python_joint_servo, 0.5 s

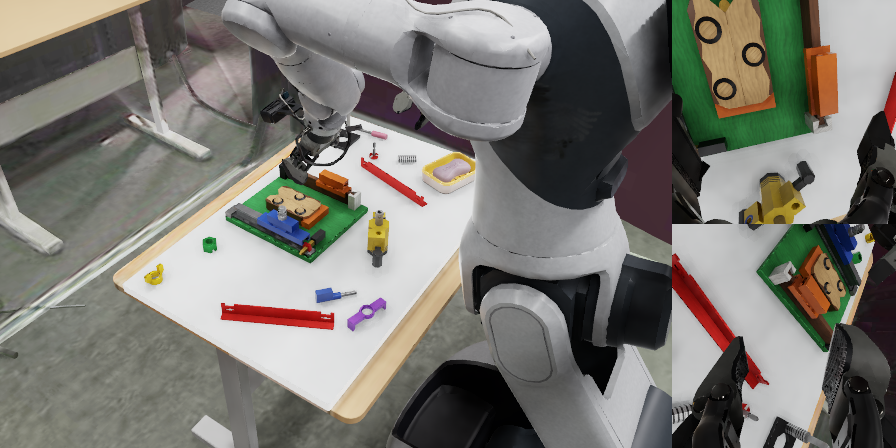R joints 18 -32 -68 -82 -88 13 -56, 332 -261 172, 1 85 -52, 59 41 69, 55. L joints -15 -88 46 -88 -77 29 8, 433 -32 146, 37 -24 -90, -16 -97 20, 108. Camera -219 846 883, 43 -64 -64, -83 -56 0
right.servo_j([0.322, -0.550, -1.194, -1.434, -1.543, 0.224, -0.984])
right.gripper.move(0.055)
left.servo_j([-0.257, -1.533, 0.801, -1.537, -1.342, 0.503, 0.137])
left.gripper.move(0.108)

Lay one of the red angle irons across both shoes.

right.servo_j([0.423, -0.548, -1.241, -1.594, -1.701, 0.149, -0.738])
right.gripper.move(0.054)
left.servo_j([-0.334, -1.334, 0.851, -1.483, -1.163, 0.244, -0.165])
left.gripper.move(0.109)
